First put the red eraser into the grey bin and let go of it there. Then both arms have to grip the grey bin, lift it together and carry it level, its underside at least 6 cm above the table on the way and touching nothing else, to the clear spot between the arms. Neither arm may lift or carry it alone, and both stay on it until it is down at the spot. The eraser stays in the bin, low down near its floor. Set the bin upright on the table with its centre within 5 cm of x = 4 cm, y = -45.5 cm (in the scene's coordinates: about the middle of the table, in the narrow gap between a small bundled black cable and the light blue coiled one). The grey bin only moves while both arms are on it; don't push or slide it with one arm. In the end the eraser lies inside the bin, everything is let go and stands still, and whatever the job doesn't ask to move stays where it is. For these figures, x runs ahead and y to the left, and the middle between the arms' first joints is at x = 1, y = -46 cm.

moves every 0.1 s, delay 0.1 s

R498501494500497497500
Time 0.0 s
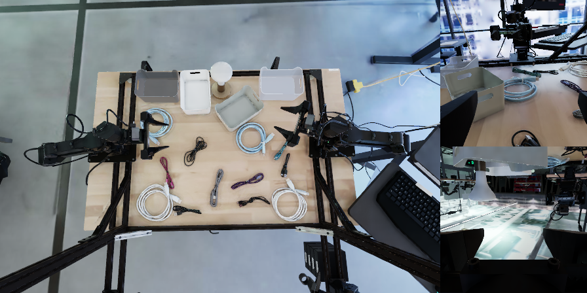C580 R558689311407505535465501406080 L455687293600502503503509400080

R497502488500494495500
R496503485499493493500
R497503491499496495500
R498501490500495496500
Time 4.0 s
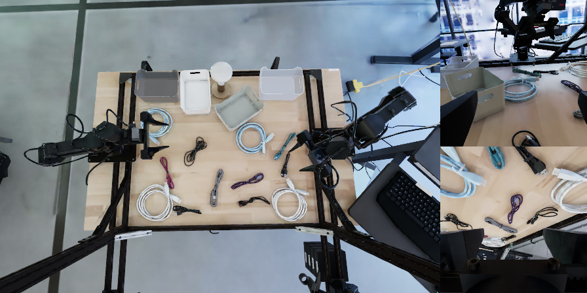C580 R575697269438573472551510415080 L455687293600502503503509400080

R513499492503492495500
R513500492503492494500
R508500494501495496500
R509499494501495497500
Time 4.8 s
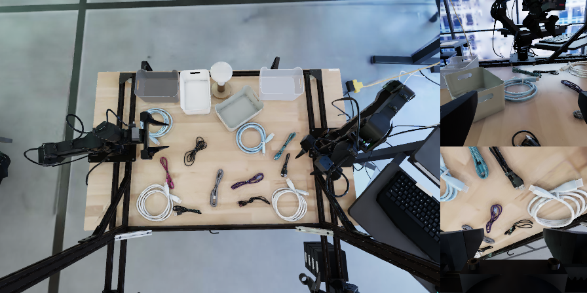C580 R584697264454582467568509427080 L455687293600502503503509400080

R510499496502495497500
R512499496502493496500
R515499495503491495500
R514498495503492495500
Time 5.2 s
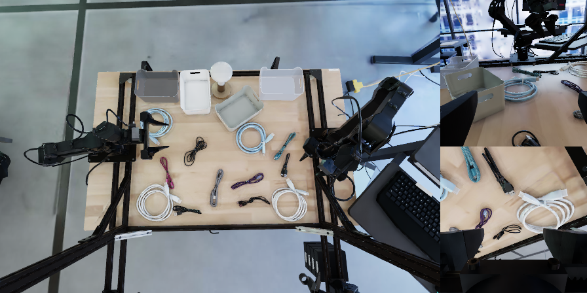C580 R589696262461586466574507434080 L455687293600502503503509400080

R509499496502495497500
R509499497501495498500
R512498496502492497500
R515498496503491496500
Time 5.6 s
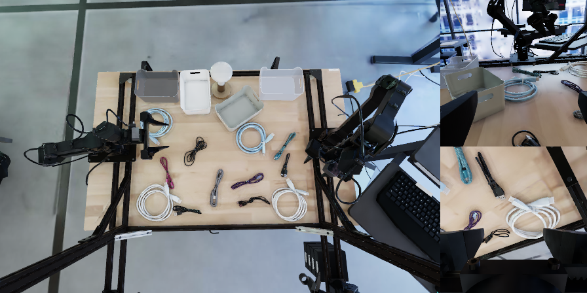C580 R593696261468588466581506441080 L455687293600502503503509400080

R515498496503491496500
R510498498502495497500
R510498498502494497500
R512498498502492497500
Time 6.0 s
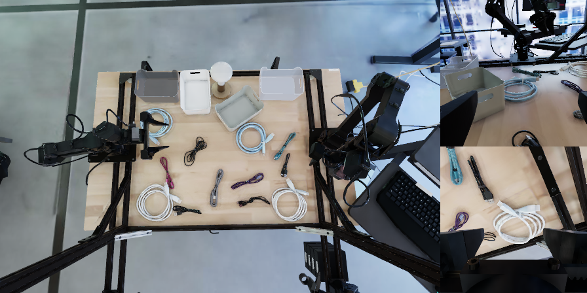C580 R598695260476591466587504450080 L455687293600502503503509400080

R515498497502490497500
R515498498502491497500
R510499498501495498500
R510498498502494498500
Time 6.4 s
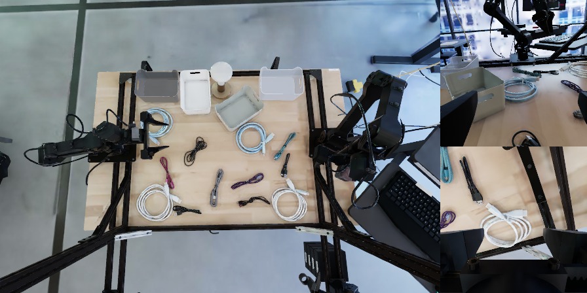C580 R603694259484593467592502461080 L455687293600502503503509400080

R512498499502492497500
R515498499502490497500
R515498498502490497500
R516498498502490497500
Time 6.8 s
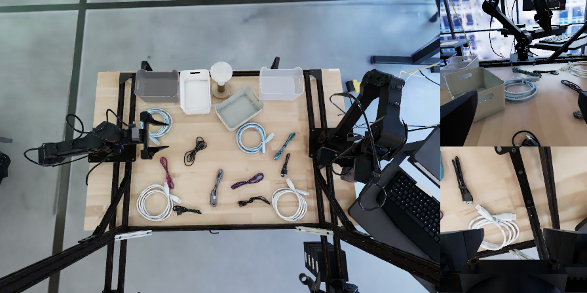C580 R608694259491594468596500472080 L455687293600502503503509400080

R515498499502491497500
R515498499501490497500
R514498500501490498500
R515499499501490498500
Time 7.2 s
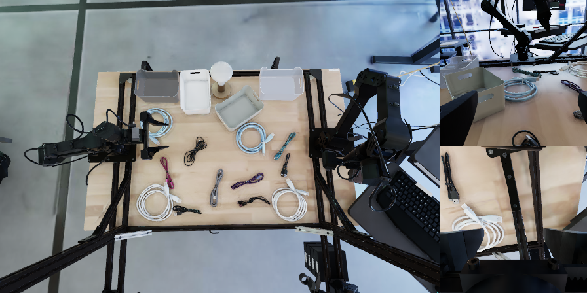C580 R614693259498595470599497485080 L455687293600502503503509400080

R515498500501489498500
R515499500500489498500
R514499500500491498500
R514499499500490498500
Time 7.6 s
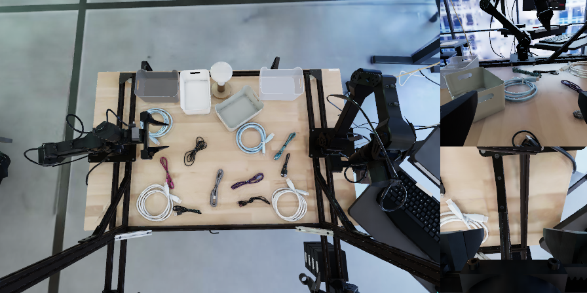C580 R620693259505596471600495500080 L455687293600502503503509400080

R515499499499489498500
R516500499499489498500
R514500499499490498500
R513500499499491498500
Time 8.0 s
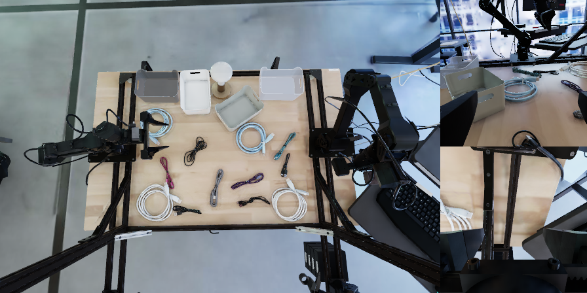C580 R625692258512595472599492514080 L455687293600502503503509400080

R514500499499491498500
R516501499499489498500
R515501499499490498500
R514501499498490498500
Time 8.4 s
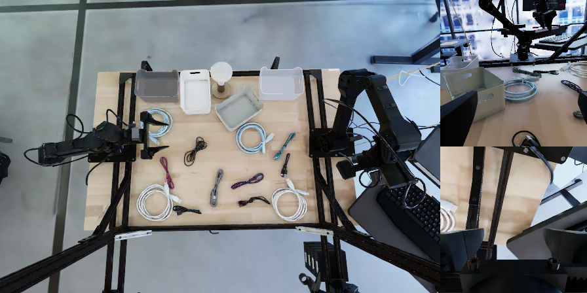C580 R631692258518594472596490528080 L455687293600502503503509400080

R515500498498491498500
R515500498498491498500
R515500498498490497500
R510501499499494498500
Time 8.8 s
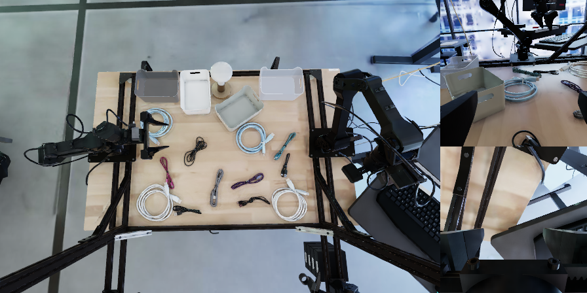C580 R637693257524593473591488540080 L455687293600502503503509400080

R510501499498494498500
R513500498498493498500
R515500497497491498500
R516500498497491497500
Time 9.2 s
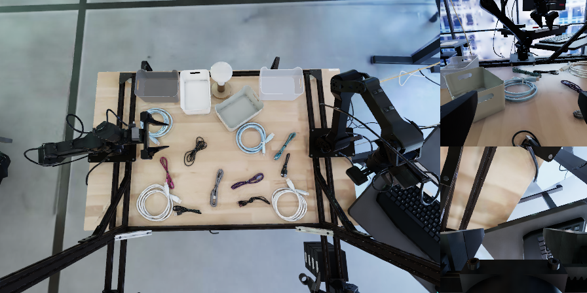C580 R642693257529592473586487549080 L455687293600502503503509400080

R512501498498494498500
R512501498498494498500
R513501498497493497500
R515500498497492497500
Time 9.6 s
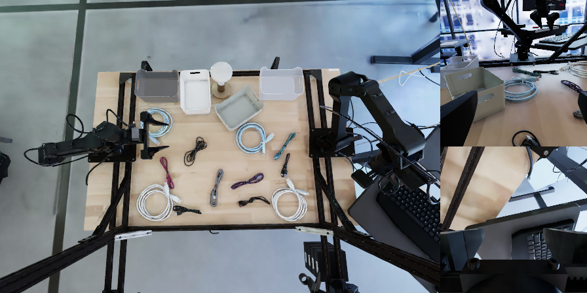C580 R647694256534590475580486558080 L455687293600502503503509400080

R516500498497492497500
R514500499497493497500
R514500498497494497500
R515500498497493497500
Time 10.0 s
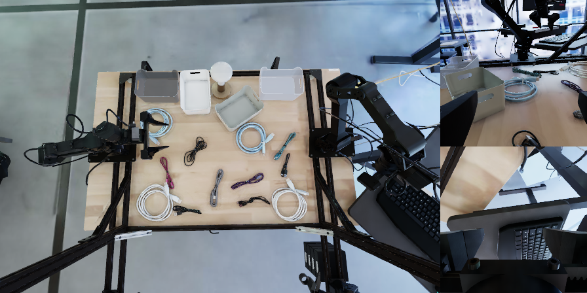C580 R653694255541588475573485566080 L455687293600502503503509400080

R516500499497493497500
R515500499497493496500
R515500499497493496500
R509501499498496498500
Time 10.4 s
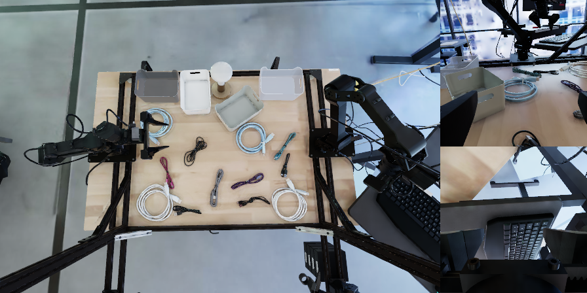C580 R659694255547585476566485574080 L455687293600502503503509400080

R510500499498496498500
R513499499497495497500
R515500499496494496500
R515499500496494496500
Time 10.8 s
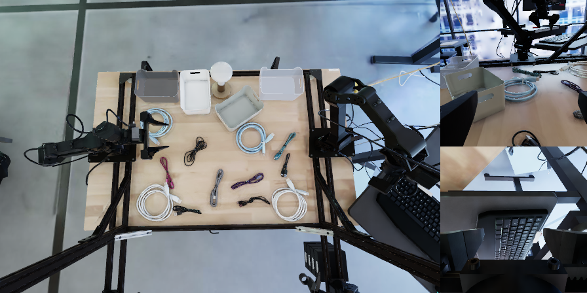C580 R664694254552582476560485579080 L455687293600502503503509400080

R515499500497494496500
R511499500498496497500
R511500500498496497500
R513499501497495496500
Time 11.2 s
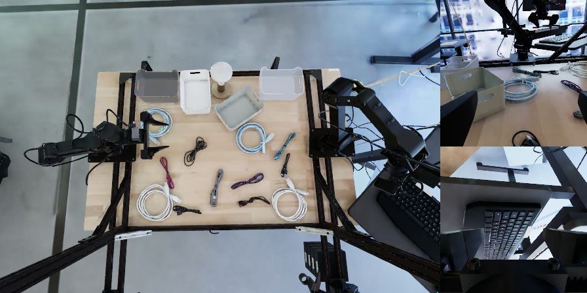C580 R669694254558578477554485583080 L455687293600502503503509400080

R515499501496494496500
R515499500496494496500
R515499500496494496500
R510499500498496497500
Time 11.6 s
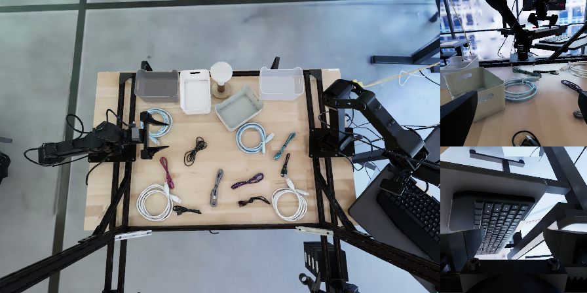C580 R675694255564574478546487588080 L455687293600502503503509400080

R510499502498496497500
R513498503497495496500
R515498503497495495500
R515499503497495495500
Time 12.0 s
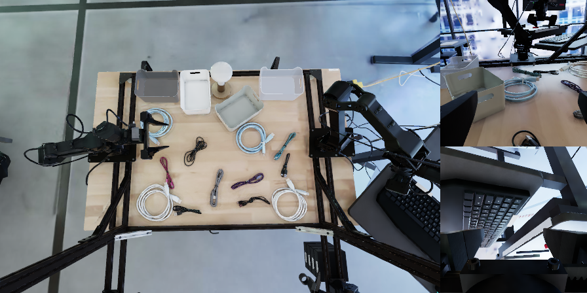C580 R679694255569570479540488591080 L455687293600502503503509400080

R515499502497494496500
R511498501497496497500
R511498503498496497500
R513498504498496496500
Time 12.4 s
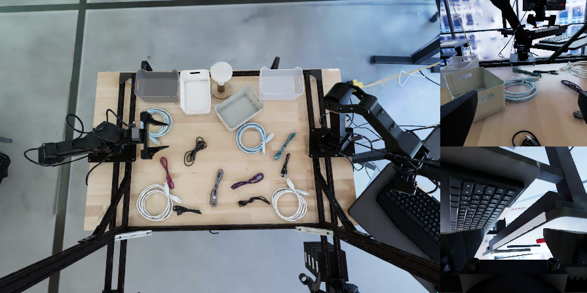C580 R685693256574565481533490594080 L455687293600502503503509400080

R514497504497495496500
R514498504497495496500
R515498504497495496500
R513498503497495496500
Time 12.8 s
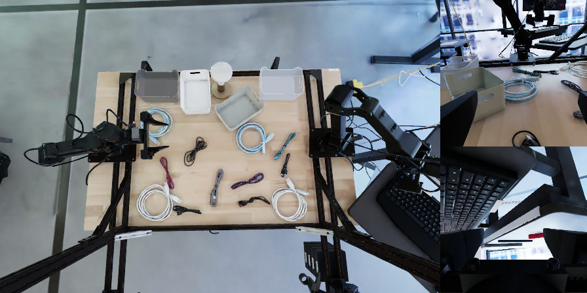C580 R690692258578560484526492596080 L455687293600502503503509400080

R513497504498495496500
R514497504498495496500
R515497505498495496500
R514497504498496496500
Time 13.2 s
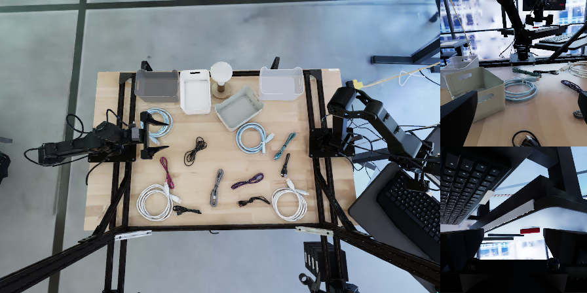C580 R696691259583555488519494598080 L455687293600502503503509400080

R514498504498496497500
R514498504497496497500
R513497504498496497500
R514498503498496497500
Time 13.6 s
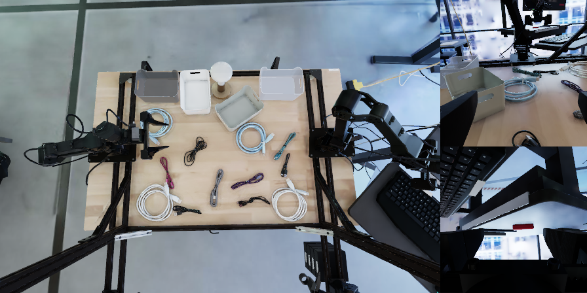C580 R702690261586551491513496599080 L455687293600502503503509400080

R515499501498497497500
R515498502499497497500
R515498502499498497500
R515499502499498498500
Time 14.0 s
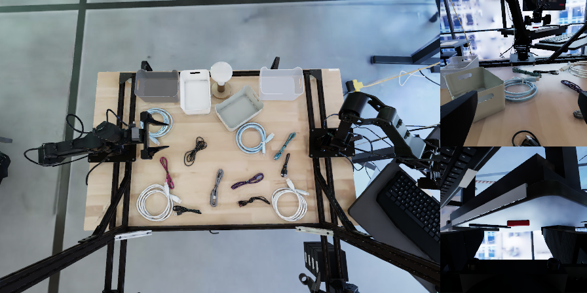C580 R707690262588548494509497600080 L455687293600502503503509400080

R515499502499497498500
R514498501499497498500
R513499501499498497500
R510499502499498498500
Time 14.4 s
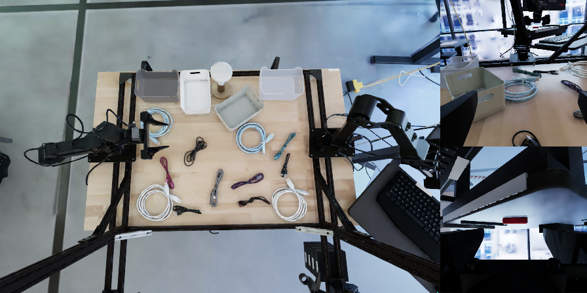C580 R713690263589545496505498600080 L455687293600502503503509400080

R509501500
R509501499
R509501499
R509501499
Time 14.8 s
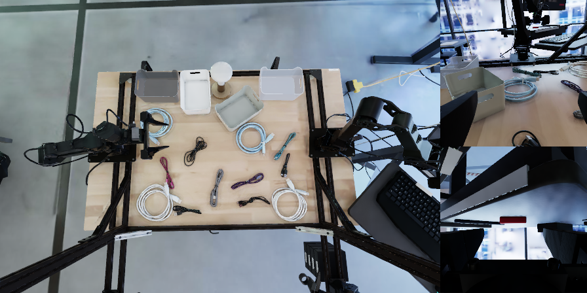C580 R717691263590544497503499600080 L455687293600502503503509400080

R507501498499500499500
R507500498
R506500499
R505501499
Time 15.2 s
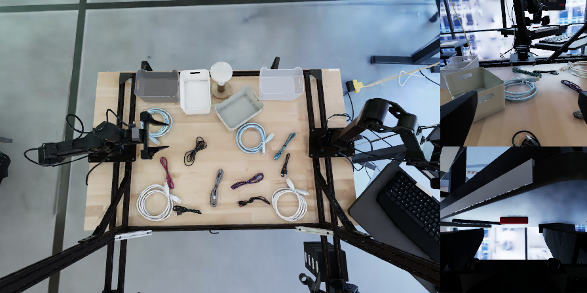C580 R720691263590543497504500600080 L455687293600502503503509400080

R505501499
R505501499
R505500499
R505500499
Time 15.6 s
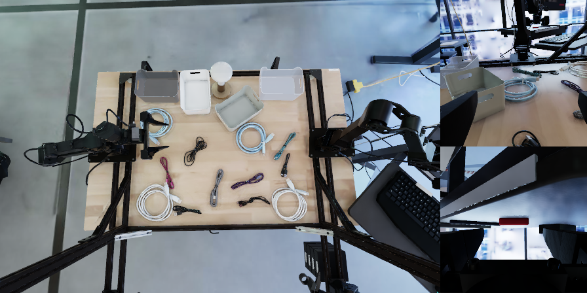C580 R722692263590544497503500600080 L455687293600502503503509400080

R505501499500499499500
R505501498
R505501499
R505500499
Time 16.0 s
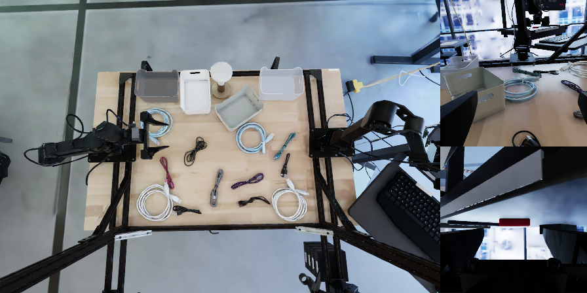C580 R724692262590543498503500600080 L455687293600502503503509400080

R505500499
R503500499
hold
hold
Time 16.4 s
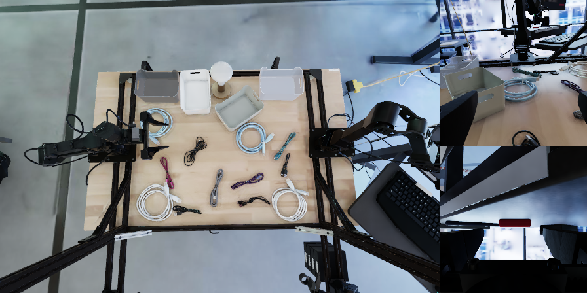C580 R725693262590543498502500600080 L455687293600502503503509400080

hold
R502500500
R504500500
R505500500
R504501500
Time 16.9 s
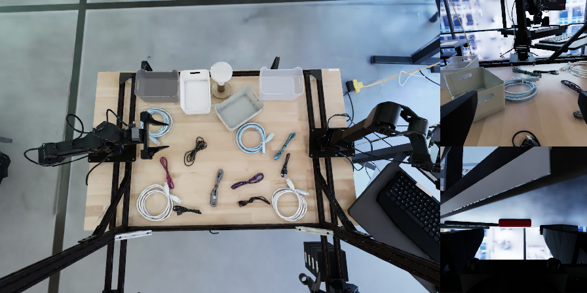C580 R726693262590543498502500600080 L455687293600502503503509400080

R504501500
R505500499
R505501500
R504501499
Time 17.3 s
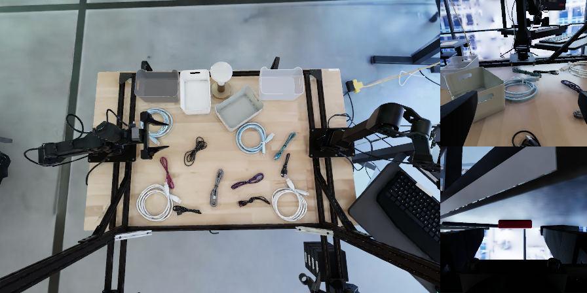C580 R728693262590543498502500600080 L455687293600502503503509400080

R504501500
R505500500
R505501500
R504501500
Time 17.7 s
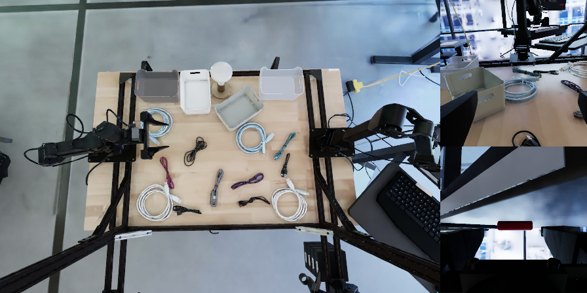C580 R729694262590543498502500600080 L455687293600502503503509400080

R504500500
R505501500
R505501499500500499500
R504501499
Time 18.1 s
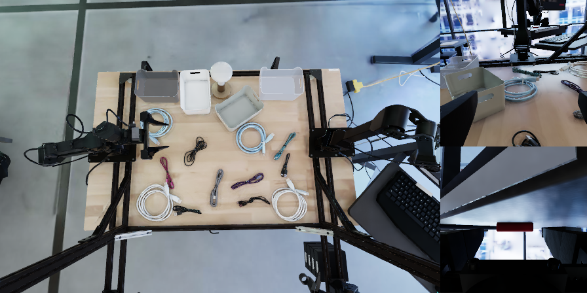C580 R731695262590543498502500600080 L455687293600502503503509400080

R504501500
R504501500
R505501499
R504501500
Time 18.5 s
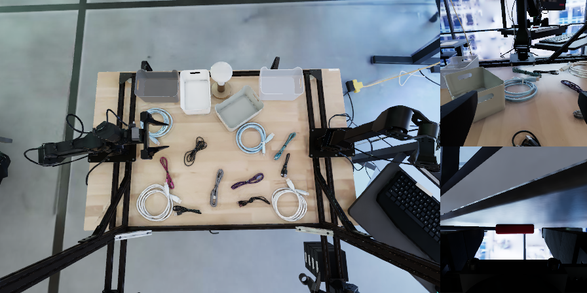C580 R733695262591542498502500600080 L455687293600502503503509400080

R504502500
R503503500
R503503500
R502502499
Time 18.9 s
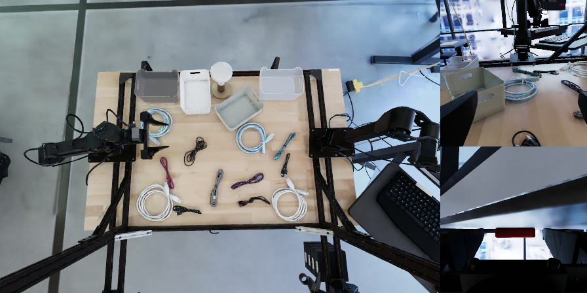C580 R734697262591542498502500600080 L455687293600502503503509400080

R501503499
R501504499
R500506500
R500506501
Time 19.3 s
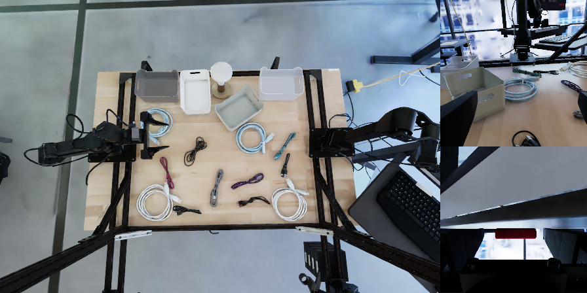C580 R735697262591541498502500600080 L455687293600502503503509400080

R500507500
R500500500
R500500500500500500500
R500502500
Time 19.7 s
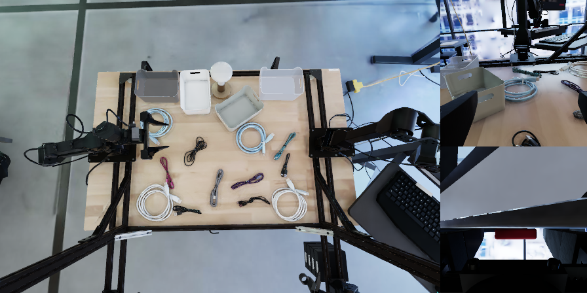C580 R735697262591540498502500600080 L455687293600502503503509400080

R499503500
R499502500500500501460
R499501500500500501460
R500501500500500501460
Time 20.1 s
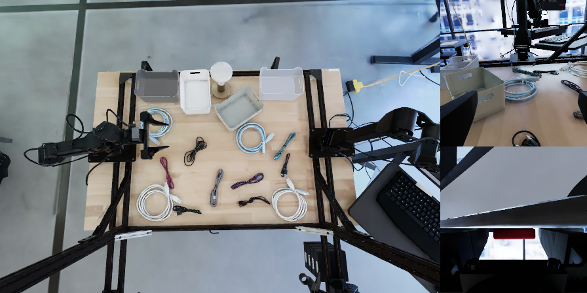C580 R735697262592540498502500600059 L455687293600502503503509400080

R500501500500500500460
R499501500500500500460
R500501500500500500460
hold
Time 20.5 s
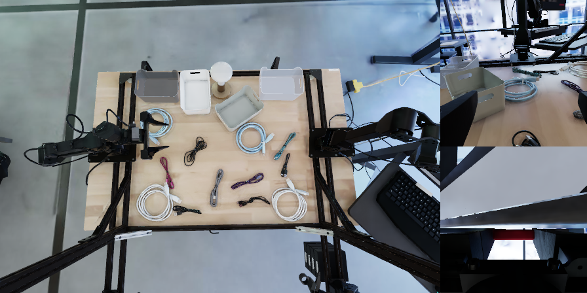C580 R735697262591540498502501600050 L455687293600502503503509400080

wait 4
R493496500
R487491500
R485490501
R487491502
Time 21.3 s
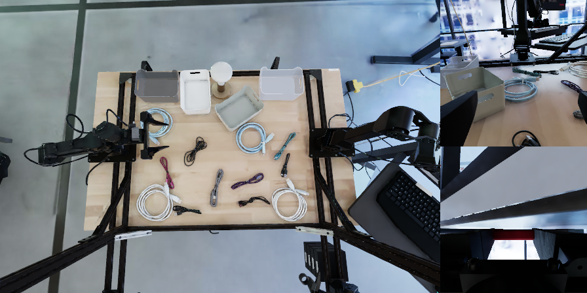C580 R732696262591542498503500600050 L455687293600502503503509400080

R488490502
R488490502
R488491501
R492493500
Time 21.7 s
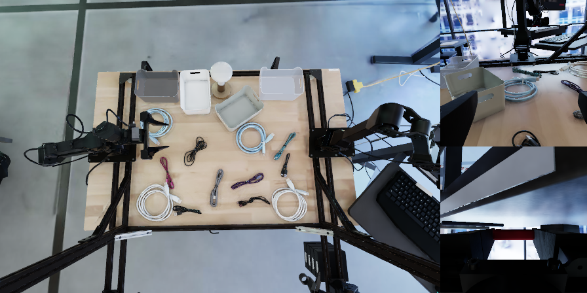C580 R727693262591542498503500600050 L455687293600502503503509400080

R493494502
R492494503
R491495502
R492494502
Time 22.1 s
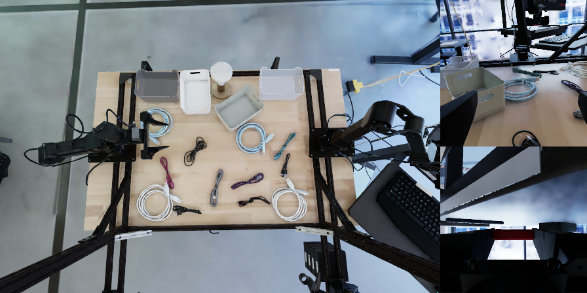C580 R724691263591542498503500600050 L455687293600502503503509400080

R493495502
R494495502
R495495501
R495495501
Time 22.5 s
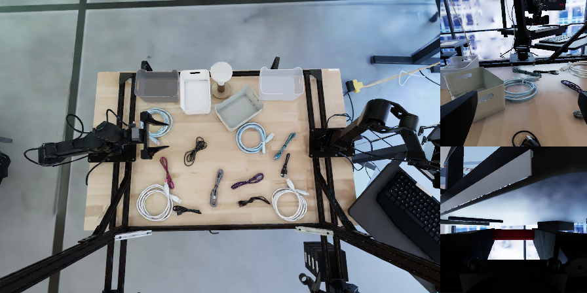C580 R721690263591542498503500600050 L455687293600502503503509400080

R495495501
R495497502
R497497501
R497496500
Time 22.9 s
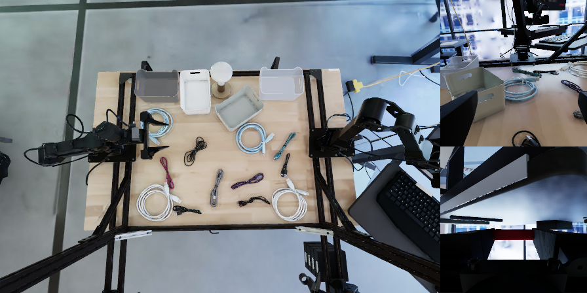C580 R719690264591542498503500600050 L455687293600502503503509400080

R497496501
R496496501500500499490
R495496500
R495497500500501500490
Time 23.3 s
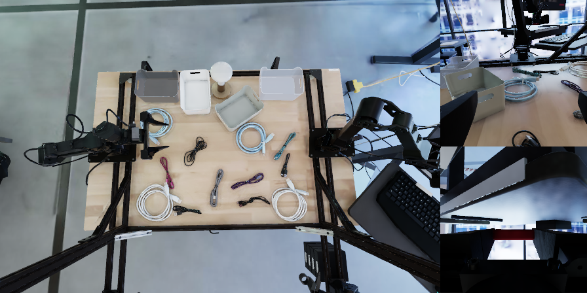C580 R717689264591542498503500600050 L455687293600502503503509400080

R496497500
R496497501
R496497500
R498497500
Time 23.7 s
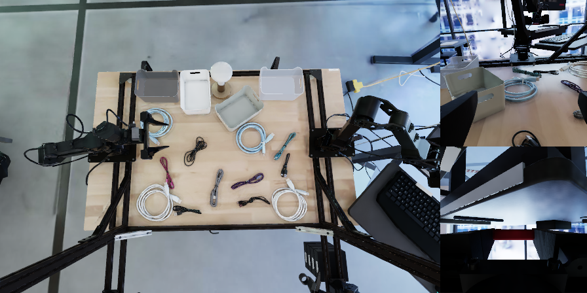C580 R715689264591542497503499600050 L455687293600502503503509400080

R500497500
R500497500
R500496500
R500497500
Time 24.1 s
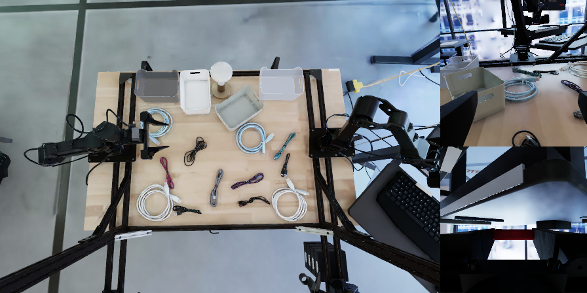C580 R715689264591542497504499600050 L455687293600502503503509400080

hold
R501498500
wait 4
R495499497501502502490
R489501494503504503490
R486502493503505504490
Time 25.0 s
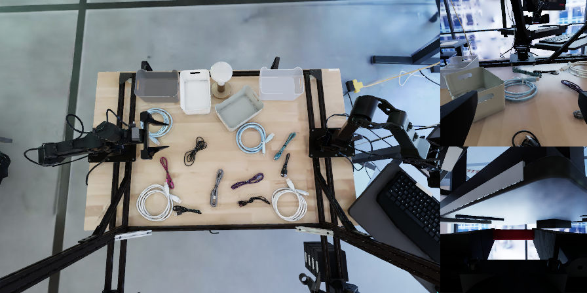C580 R714688264590543496505499600050 L455687293600502503503509400080

R486502493503505504490
R486501494502504504490
R487501494503504504490
R487502493503505504490
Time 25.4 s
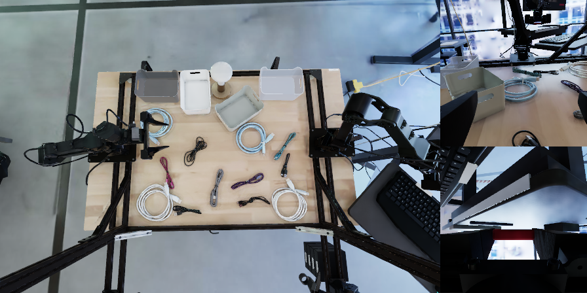C580 R708689261587548492511496599050 L455687293600502503503509400080

R487502493503506504490
R487502492503506504490
R487502492504505505490
R489501494503504504490
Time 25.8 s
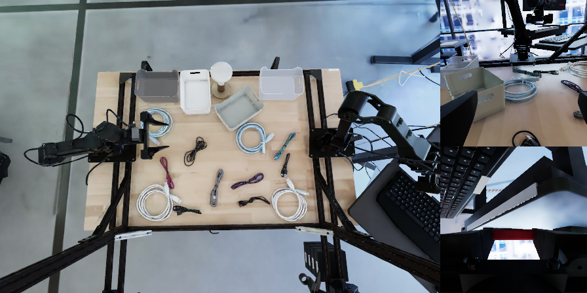C580 R703690257583554488519493598050 L455687293600502503503509400080

R489502495503505504490
R488503495503505504490
R486502494503506504490
R486502493503506504490
